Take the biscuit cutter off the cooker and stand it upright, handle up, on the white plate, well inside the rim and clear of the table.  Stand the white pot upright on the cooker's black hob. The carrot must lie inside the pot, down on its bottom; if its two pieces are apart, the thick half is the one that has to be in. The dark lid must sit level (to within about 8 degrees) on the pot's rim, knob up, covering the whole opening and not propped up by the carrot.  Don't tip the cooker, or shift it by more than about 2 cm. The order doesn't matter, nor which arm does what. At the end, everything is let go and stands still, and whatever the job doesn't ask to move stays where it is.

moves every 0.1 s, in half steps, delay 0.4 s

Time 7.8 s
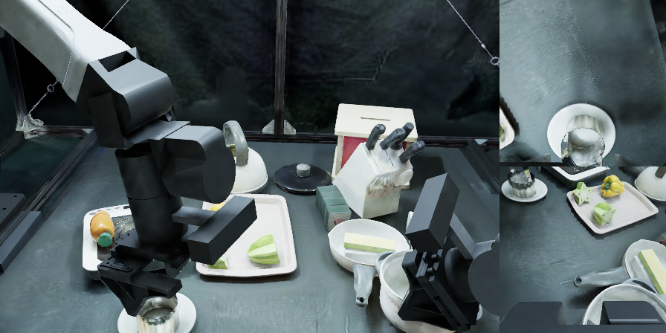C528 R546608360436561547547482586007 L469601364515599492452500412074

R480384493490500509494 L411514625489578491500
R465352486489500515494 L413522619487586489500
R452360499491500515494 L414520611483590485493
R445380511495500512494 L414518607481594485493
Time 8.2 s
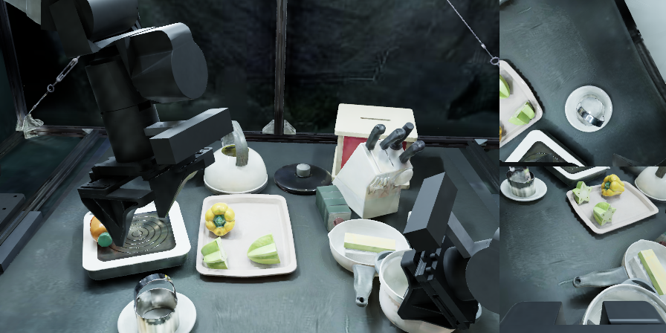C528 R547608361438562548546480586007 L465585373522596483442499419067

R465434514500498504494 L429514586481586483500
R489472511504496500494 L450512565481580479500
R498484502 L476508529485560479500
R498482500 L488506505491542483500
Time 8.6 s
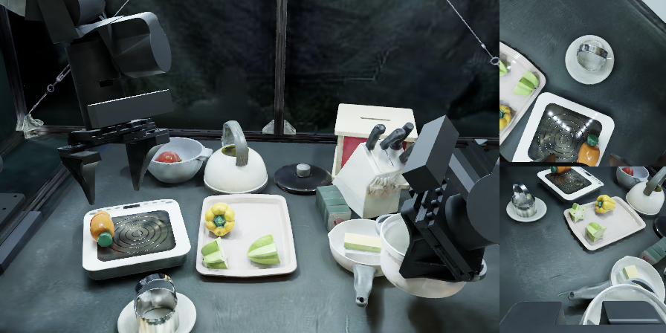C528 R543591362438563547547483586007 L450587396517594470419496442060

R498482500 L493504490495526488500
R498482500 L487504491496514496500
R498482500 L486504493496508500500
R496482500 L484506493
